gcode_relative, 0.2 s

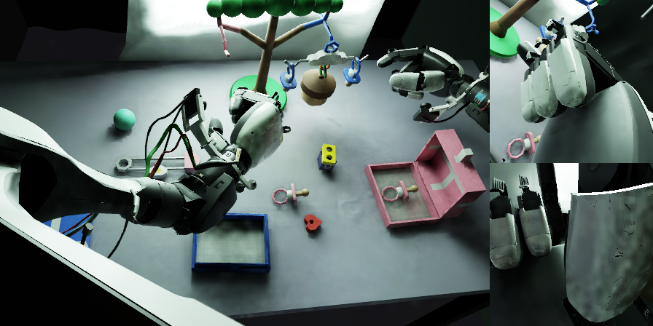R 589 -205 133, 5 99 9, -95 2 32, 54, tips 13 111 79, 13 31 85, 21 74 13, 40 72 5, 56 71 -7. L 481 123 129, 74 7 -67, 36 -88 30, 53, tips 24 -109 80, 26 -30 83, 20 -73 15, 36 -72 4, 53 -71 -8. Camera -5 209 702, 54 -14 -83, -9 -99 11

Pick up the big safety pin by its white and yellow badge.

T1 G91 G1 X0.0 Y0.0 Z0.0 A0.0 B0.0 C0.0 S59.7
T2 G91 G1 X-2.8 Y9.2 Z-3.5 A-2.6 B4.4 C5.6 S51.0
